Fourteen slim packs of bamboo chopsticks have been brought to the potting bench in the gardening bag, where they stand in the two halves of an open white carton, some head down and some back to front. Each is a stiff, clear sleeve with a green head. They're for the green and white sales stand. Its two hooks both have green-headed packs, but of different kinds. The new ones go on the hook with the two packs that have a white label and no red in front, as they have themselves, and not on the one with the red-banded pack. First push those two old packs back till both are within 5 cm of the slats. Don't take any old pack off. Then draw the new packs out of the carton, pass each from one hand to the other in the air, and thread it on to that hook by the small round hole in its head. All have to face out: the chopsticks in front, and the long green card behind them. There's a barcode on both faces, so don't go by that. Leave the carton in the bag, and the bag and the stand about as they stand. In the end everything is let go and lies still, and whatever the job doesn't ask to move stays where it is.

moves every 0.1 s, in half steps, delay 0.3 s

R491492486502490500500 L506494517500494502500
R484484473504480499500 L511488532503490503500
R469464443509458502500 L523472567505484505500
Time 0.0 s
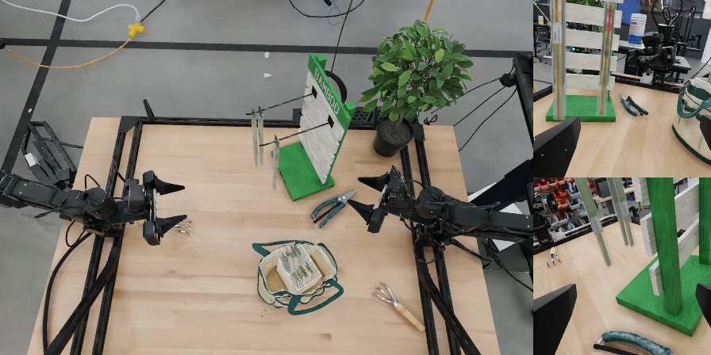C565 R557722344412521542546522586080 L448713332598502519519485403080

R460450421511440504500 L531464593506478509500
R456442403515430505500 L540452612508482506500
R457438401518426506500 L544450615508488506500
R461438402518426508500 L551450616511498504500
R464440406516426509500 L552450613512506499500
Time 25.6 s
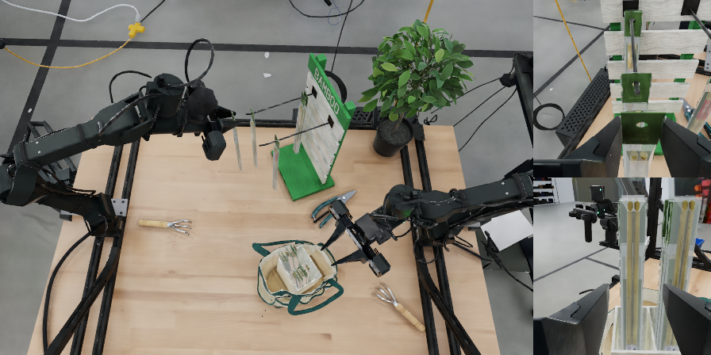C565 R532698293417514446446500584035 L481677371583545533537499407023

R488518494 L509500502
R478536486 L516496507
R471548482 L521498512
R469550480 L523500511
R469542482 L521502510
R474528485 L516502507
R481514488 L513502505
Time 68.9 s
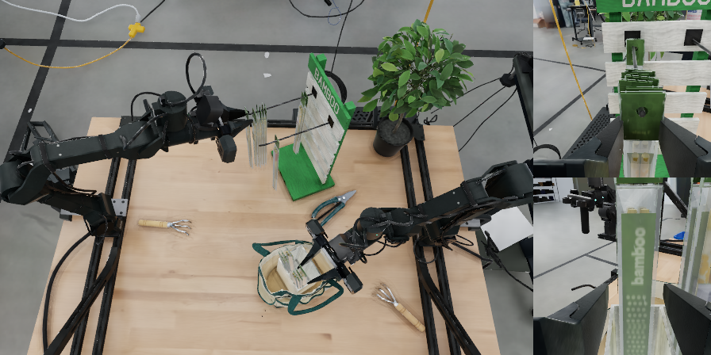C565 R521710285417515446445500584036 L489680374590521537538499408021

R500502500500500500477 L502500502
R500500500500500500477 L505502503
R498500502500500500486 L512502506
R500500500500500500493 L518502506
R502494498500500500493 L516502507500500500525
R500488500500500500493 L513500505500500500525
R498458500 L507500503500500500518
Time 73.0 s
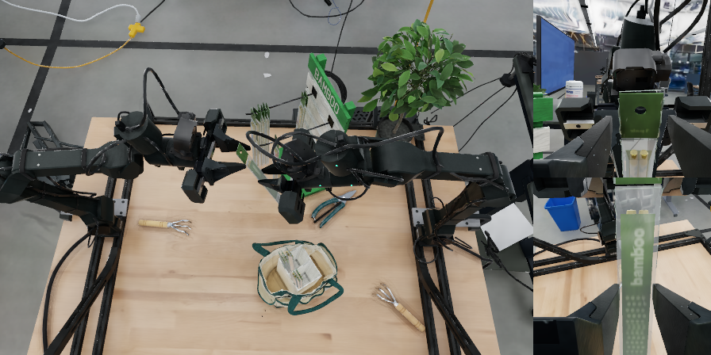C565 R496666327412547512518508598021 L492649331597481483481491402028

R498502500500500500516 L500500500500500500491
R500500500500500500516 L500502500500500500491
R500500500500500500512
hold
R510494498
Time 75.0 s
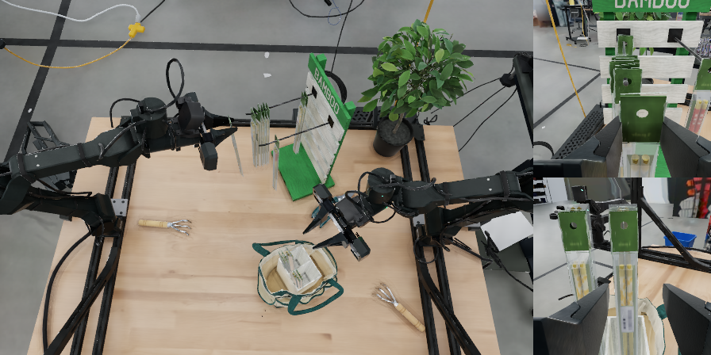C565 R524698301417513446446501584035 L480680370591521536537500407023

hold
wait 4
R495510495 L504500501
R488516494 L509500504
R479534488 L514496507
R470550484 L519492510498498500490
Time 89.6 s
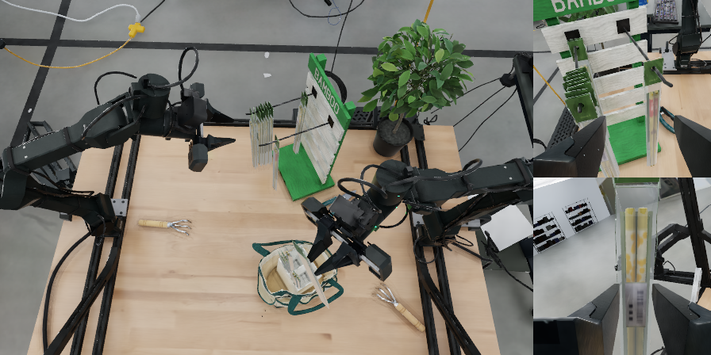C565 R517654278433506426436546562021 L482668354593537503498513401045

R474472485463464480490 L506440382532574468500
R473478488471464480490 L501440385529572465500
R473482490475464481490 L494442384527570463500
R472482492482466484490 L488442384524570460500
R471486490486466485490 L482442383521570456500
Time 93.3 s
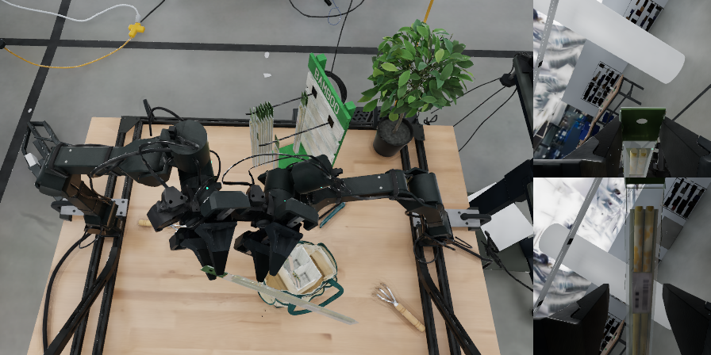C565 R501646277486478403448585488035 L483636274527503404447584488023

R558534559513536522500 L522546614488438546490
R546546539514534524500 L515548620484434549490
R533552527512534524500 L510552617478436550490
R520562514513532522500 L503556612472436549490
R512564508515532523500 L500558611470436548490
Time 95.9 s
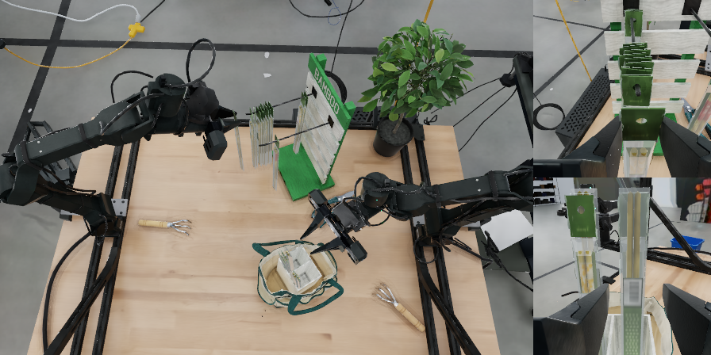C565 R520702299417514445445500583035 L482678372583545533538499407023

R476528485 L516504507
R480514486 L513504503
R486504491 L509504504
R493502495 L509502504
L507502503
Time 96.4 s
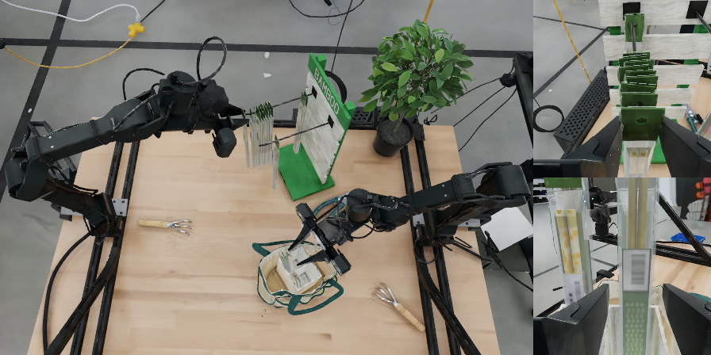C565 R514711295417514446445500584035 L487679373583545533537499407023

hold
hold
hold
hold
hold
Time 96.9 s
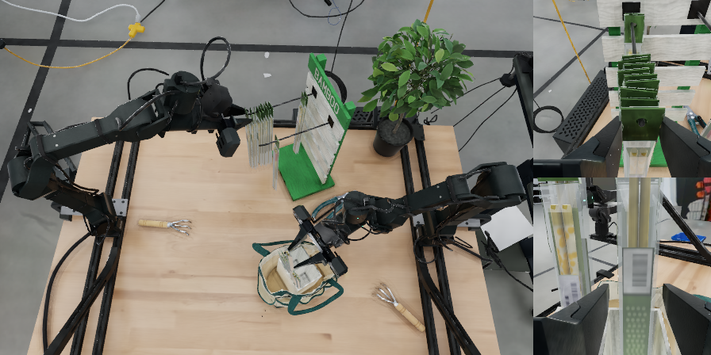C565 R513711294417514446445500584035 L488679374583545533537499407023

R500498500500500500478 L502502502
R500498500500500500478 L507502503
R500500500500500500486 L513504505
R498500500500502500493 L518504506
R500494500500500500493 L516504507498500500523
R500488500500500500493 L513502505498500500523
R498458498 L509500502498500500517
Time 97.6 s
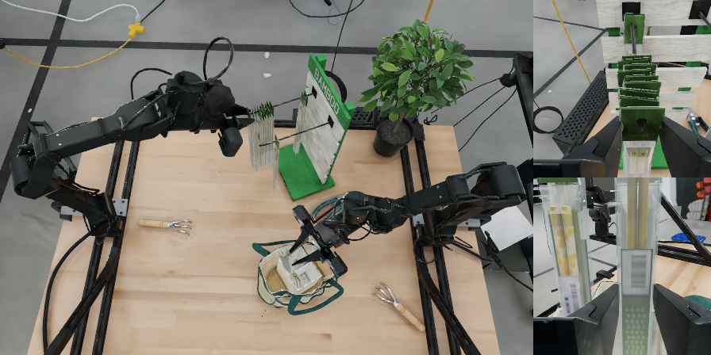C565 R513711294417514446445500584022 L490680375583545533537499407023

R498432498
R497396497 L496500499
R497376497 L493498495
R497360497 L471498488
R499360496 L453496482
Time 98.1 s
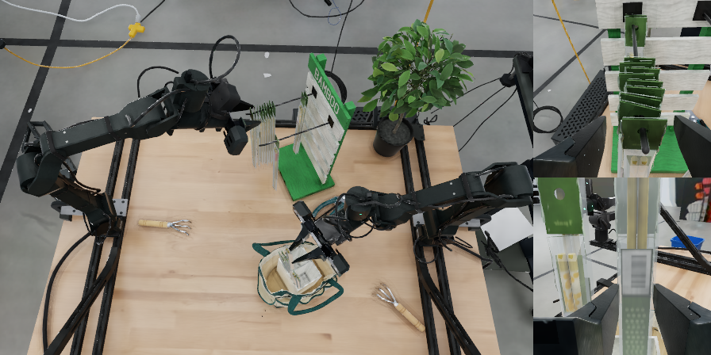C565 R512698294417514446445500584022 L492680375583546533537498407045

R501366504507502505490 L445494475495498497500
R504378516514504509490 L447492473488496494500
R500418529534504523490 L460482470472488486500
R494448538551506536490 L472474467456484477500
R484478537563506543490 L485466460442482468500
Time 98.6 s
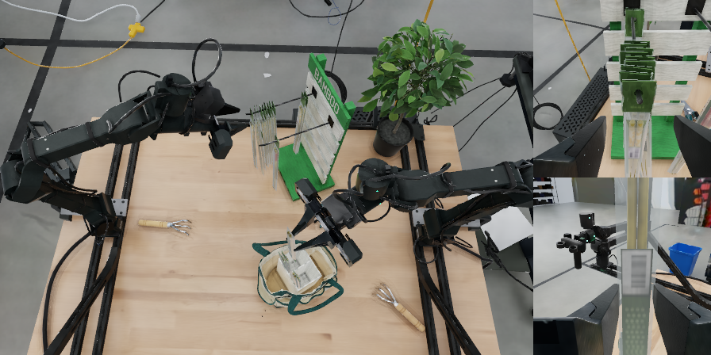C565 R511665294416514447446495584021 L481678371583545532539495408045

R478488532566504547490 L489458459432480462500
R474490530568504548490 L494450456428482461500
R473490527568504548490 L494444456427486459500
R476484528570506548490 L494440456427488459500
R476482530570508548490 L496438456428492461500
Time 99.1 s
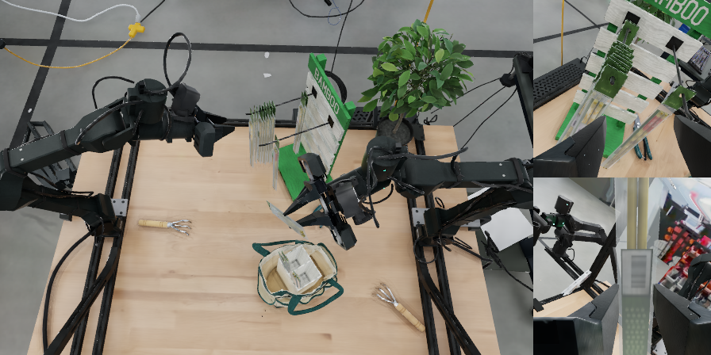C565 R507657303411508456461437567021 L478670361589537527545442432045

R481478533569512544490 L497436462430494464500
R483476533567514542490 L498434464432496464500
R487482525552510531490 L498448472446498471500
R492488518538508522490 L498462480461500480500
R498492509517504511490 L500482492482500492500
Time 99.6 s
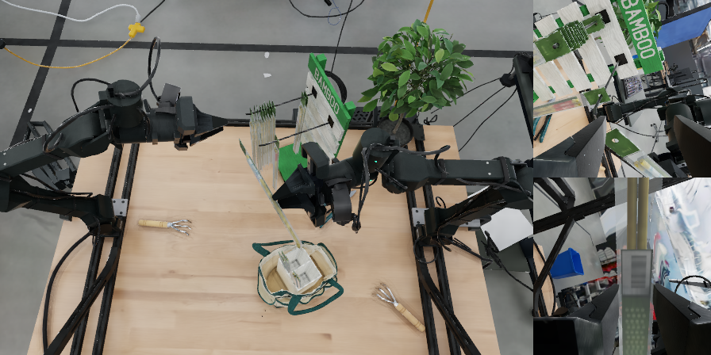C565 R502653310407497462497401517021 L478654350596519519523404484045

R499496504505502505490 L499490496495500497500
R500502500
hold
hold
hold
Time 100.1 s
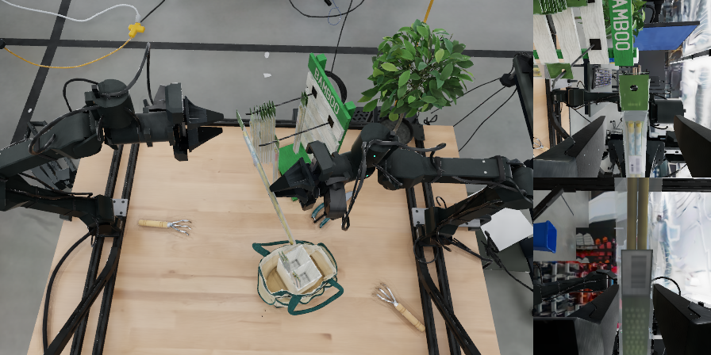C565 R501651313407493464507400500021 L478649347598514517514401501045

hold
hold
hold
hold
hold
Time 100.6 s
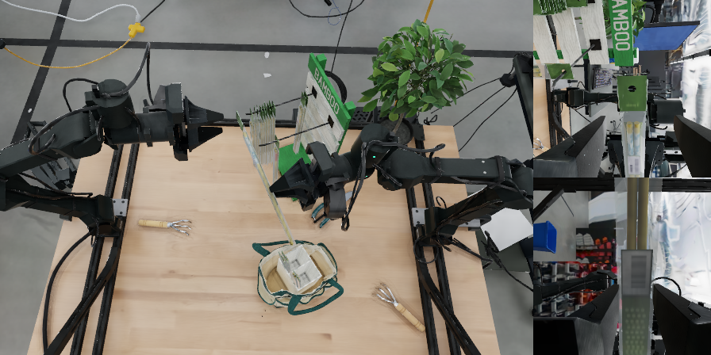C565 R501651313407493464507400500021 L478649347598514517514401501045

hold
hold
hold
hold
hold
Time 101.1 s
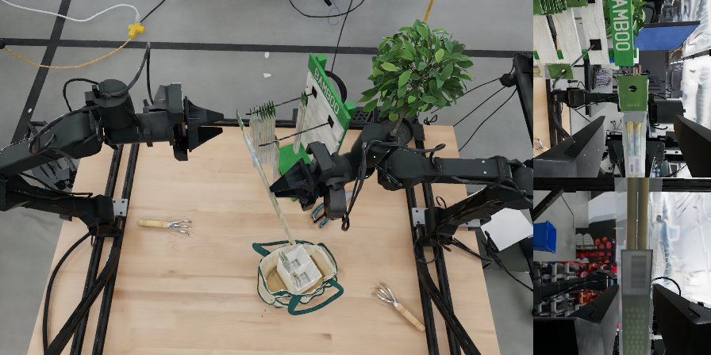C565 R501651313407493464507400500021 L478649347598514517514401501045

L511502502498500498491
L519506504498500498491
L534508507498502498494
L547510508498502498500
L545506508
L536502506498502498500
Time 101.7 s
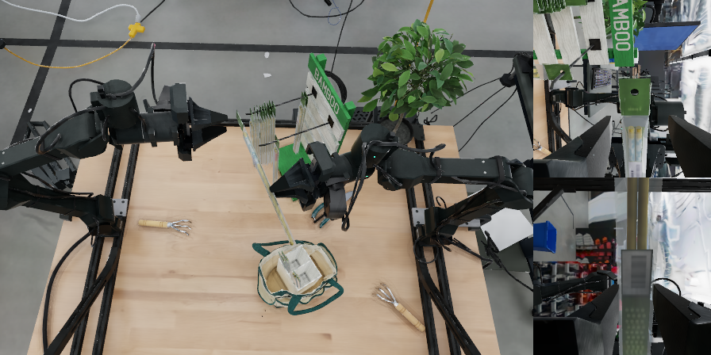C565 R501651313407493464507400500021 L481651348598514516514401502037

L521500503498500498476
L511502502500500500476
L504498499500502500485
L500498500500500500491
R500498500500498500516 L500500500500500498491
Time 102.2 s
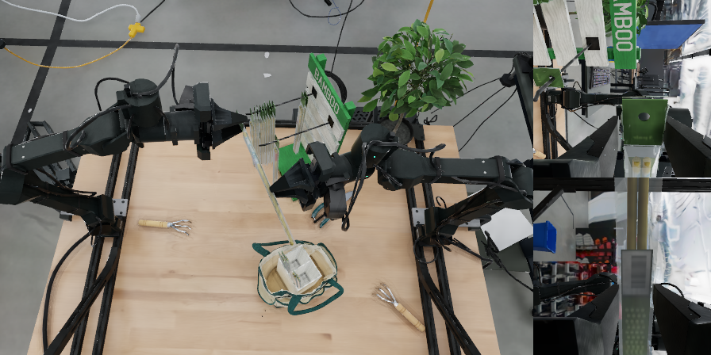C565 R501651313407493464507400500021 L489652349598513515513401503023

R500498500500498500516 L500502498500500500491
R500500500500500500512
R500500500
R509502502
R518500508
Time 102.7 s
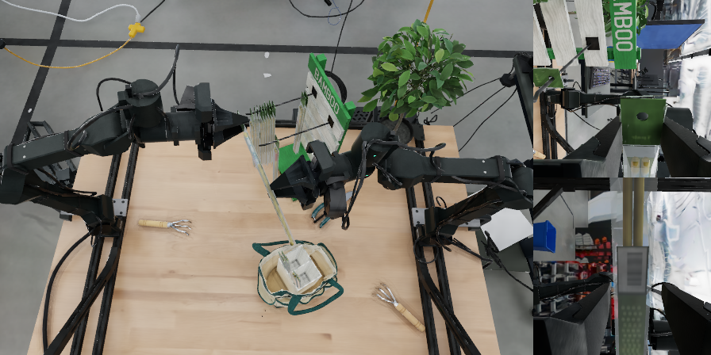C565 R501651313407493464507400500035 L489652349598514515513401503023

R534516507490498494500 L495506507509500502490
R544530502481496488500 L489512517519498504490
R542558486461494474500 L480530531541496511490
R536578469445490465500 L472540541559496517490
R533590456433488458500 L473554545571496523490
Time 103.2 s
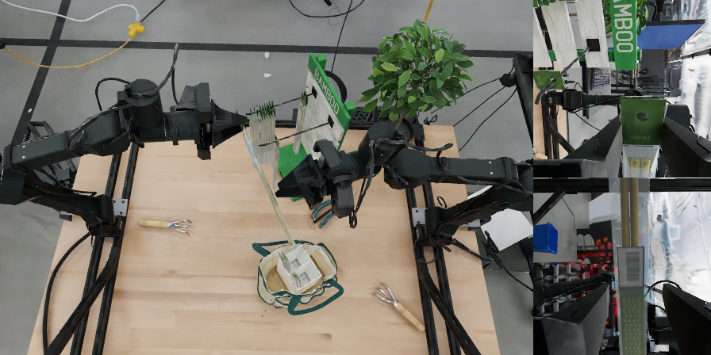C565 R508655314407495463501401510035 L488654352597514517515401494023

R531592454430490454500 L477558542574498526490
R532586452428490455500 L481564533576500528490
R534586451428490455500 L484562528576502530490
R536582451430492454500 L487560525576504530490
R538582450432494452500 L487556525576504530490
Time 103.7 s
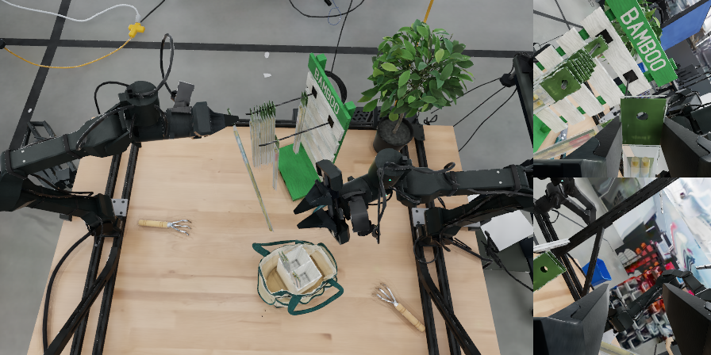C565 R516675304410505457468424557035 L482666362594520526532423444023

R537574455436494453500 L494546526576506526490
R535568457438494454500 L499540525573506524490
R524550472455498465500 L505528521555504516490
R516532482470500478500 L509518514538502512490
R506514492488500491500 L506508509515500505490
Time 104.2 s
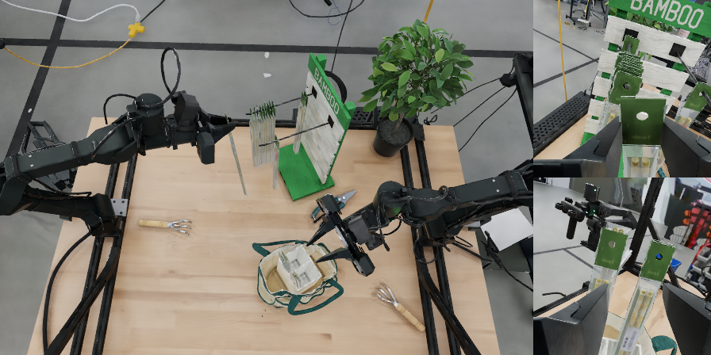C565 R526695291416513447446489583035 L479679369591522535538487408023

R503504497
hold
hold
hold
hold
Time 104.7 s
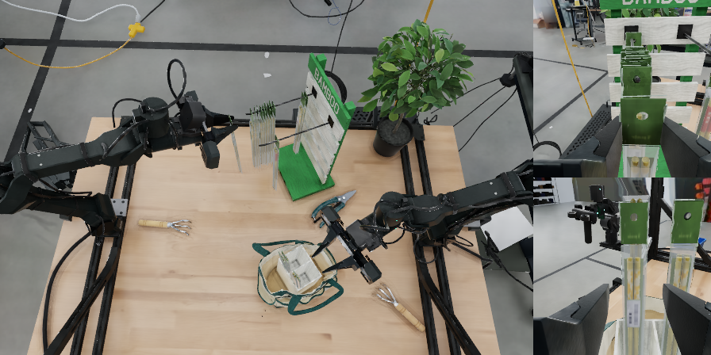C565 R528698289417514446446501584035 L480681371591521537538499407023

R493508497 L504498501
R488516494 L507498503
R479536488 L516494507
R469550482 L521492510
R467550481 L523492511500498502490
R469544480 L523492511
R476528485 L521496510
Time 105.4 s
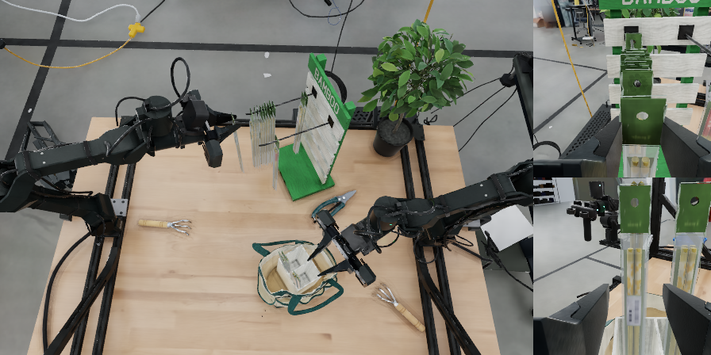C565 R524704287417514446445500584035 L483680372591521537538499407023

R481514488 L518498508
R488506492 L513504505
R493504495 L511502504
R498502498 L509504504
L509504504
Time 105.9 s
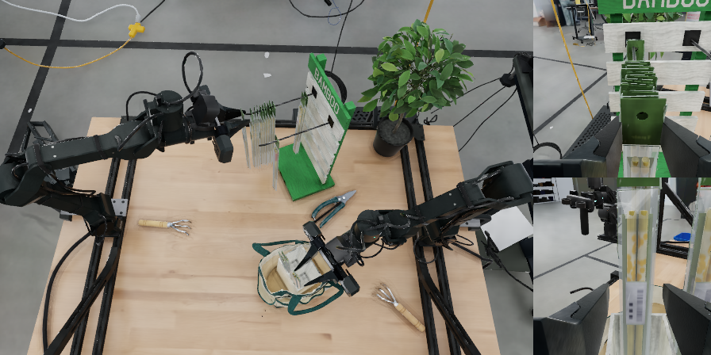C565 R518711283417514446445500584035 L488679374590522537538499408023

L505500503
L502500502
hold
hold
hold
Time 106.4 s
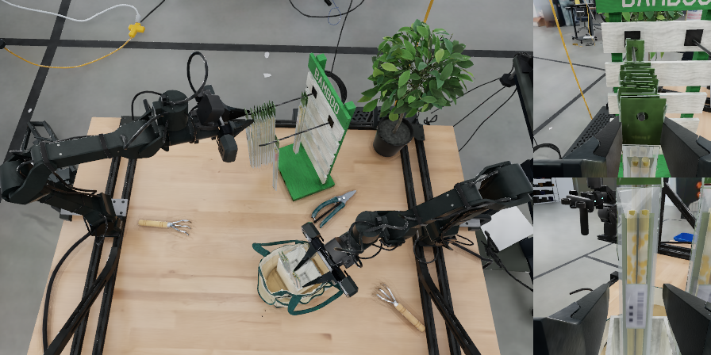C565 R518711283417514446445500584035 L489680374590522537538499408023

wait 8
R498500500500500500478 L502500502
R500500500500500500478 L507502503
R500500500500500500486 L512502506
R500498500500500502493 L516506507
R500494500500500500493 L516502507498500500524
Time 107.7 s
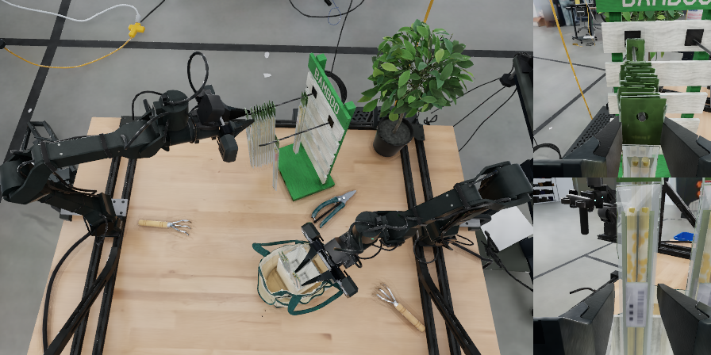C565 R518711283417514446445500584021 L490680375590522537538499408023

R500488498500500500493 L513500505500498500524
R498458498 L509500502500500500517
R498432498
R497396497 L496498501
R497376497 L491500498
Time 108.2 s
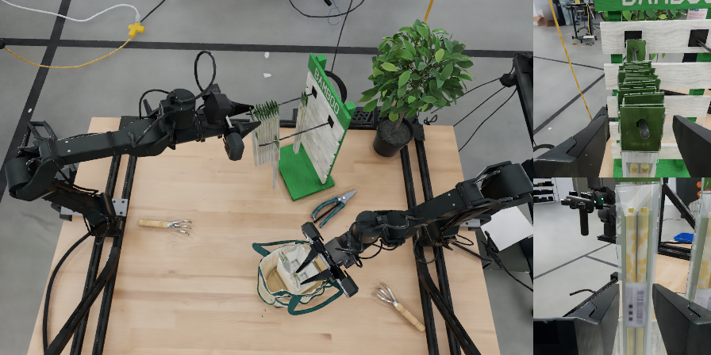C565 R517705283417514446445500584021 L493681376590522537539499408045

R499358496 L473500488
R500356498 L453498482
R505368497495496495490 L446492471502504502500
R509376494488492491490 L449486464506508501500
R511412485468482478490 L465474444517524502500
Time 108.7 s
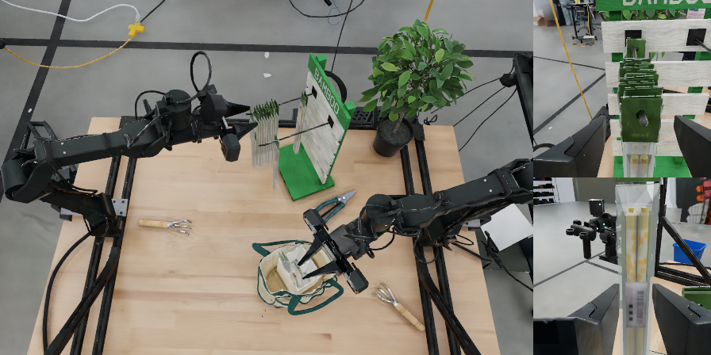C565 R516677282417514446445500584021 L488680374590522537538499408045

R512438479454474469490 L482462428525538503500
R498462474445468465490 L497446404534554498500
R484468473441464464490 L504440392540564497500
R476472475445462467490 L508436383543570492500
R472472478450462470490 L508436379542572488500
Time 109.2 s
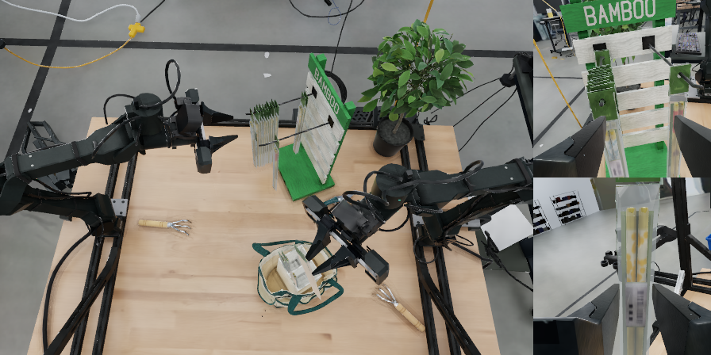C565 R517655278432509428436540565021 L481670356598517511508517402045

R471472482457464475490 L507438377539572483500
R472474484462462476490 L502438374536574479500
R473474488468462478490 L496438376533574474500
R471478490475464481490 L493438377533574472500
R471482490481466482490 L489442377528572469500
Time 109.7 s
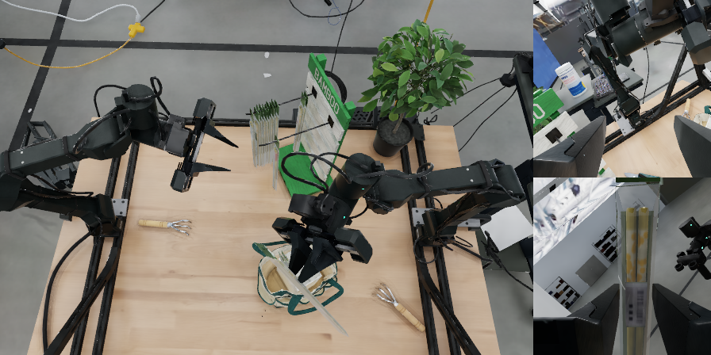C565 R509648273457489410437575521021 L484653326588509454456551426045

R470486493484468485490 L483442379525572466500
R474490494489470488490 L474446387520570463500
R474494494492472490490 L470448394516568462500
R482494494496480493490 L474462422510552471500
R487498497499488496490 L482474447506536480500
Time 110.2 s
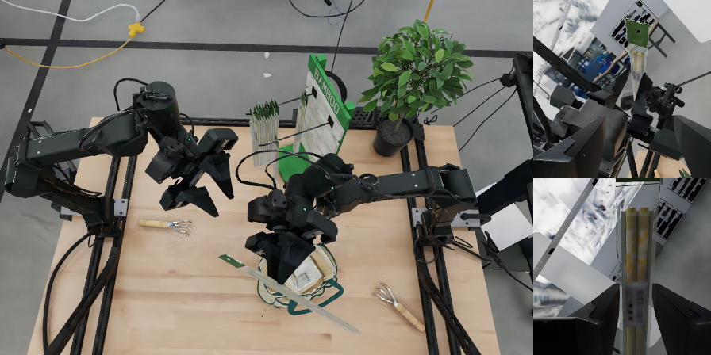C565 R502645271482479404447584492021 L481638295546503411444579474045

R496498499 L492488475504516491500
R496502499 L496498491502506498500
hold
hold
hold
